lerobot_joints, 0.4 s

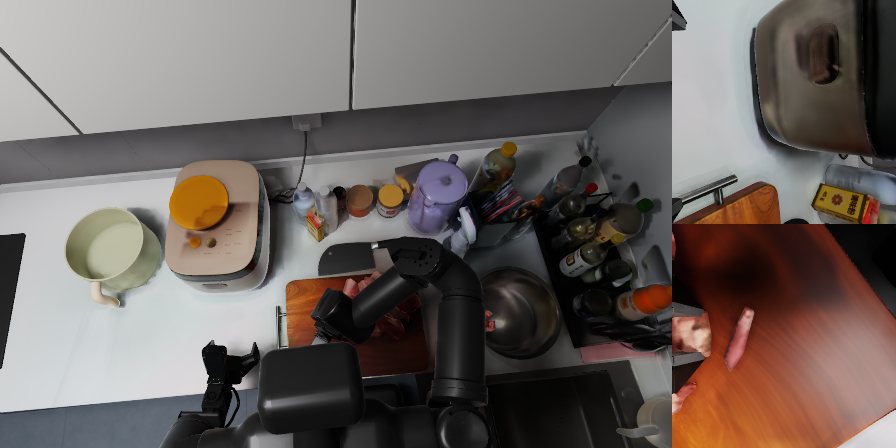R joints 93 -166 -47 -119 -18 47 34, 264 -39 41, 0 0 -100, 59 81 0, 26. L joints 58 9 3 -142 4 27 -3, 256 229 110, 81 -12 -57, -15 -99 -1, 107. Camera 65 -45 1342, 38 -3 -93, -10 -99 -1
{"right_j1.pos": 92.6, "right_j2.pos": -165.6, "right_j3.pos": -47.2, "right_j4.pos": -119.2, "right_j5.pos": -17.6, "right_j6.pos": 46.6, "right_j7.pos": 34.4, "right_grip.pos": 24, "left_j1.pos": 57.9, "left_j2.pos": 9.3, "left_j3.pos": 2.9, "left_j4.pos": -142.3, "left_j5.pos": 4.1, "left_j6.pos": 27.3, "left_j7.pos": -3.0, "left_grip.pos": 100}

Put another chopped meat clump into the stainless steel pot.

{"right_j1.pos": 91.4, "right_j2.pos": -165.2, "right_j3.pos": -47.7, "right_j4.pos": -120.6, "right_j5.pos": -18.1, "right_j6.pos": 46.9, "right_j7.pos": 34.9, "right_grip.pos": 22, "left_j1.pos": 57.9, "left_j2.pos": 9.3, "left_j3.pos": 2.9, "left_j4.pos": -142.3, "left_j5.pos": 4.1, "left_j6.pos": 27.3, "left_j7.pos": -3.0, "left_grip.pos": 100}
